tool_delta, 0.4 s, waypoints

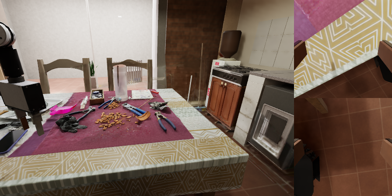R 530 236 215, -4 96 29, 100 4 0, 74. L -388 267 410, 0 100 0, 92 0 -40, 74. Base. Head 0 21. Camera 393, 0 35 94, 100 0 0

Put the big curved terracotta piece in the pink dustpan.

R500500500 L500500500500500500500 B516488483
